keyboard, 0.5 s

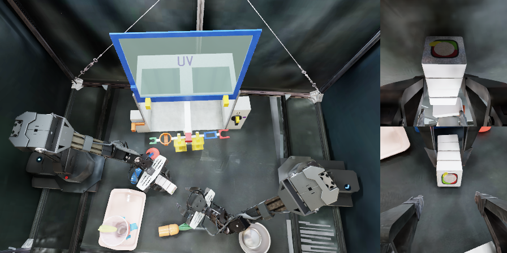R -22 951 99, -74 46 49, 54 -1 84, 61. L -94 976 150, 42 86 -27, 55 -1 84, 36. Camera 1000, 1 92 39, 100 -1 0

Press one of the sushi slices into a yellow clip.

R> a21 f9 w12 k2 e1 l3 L> d1 r1 k1 x36
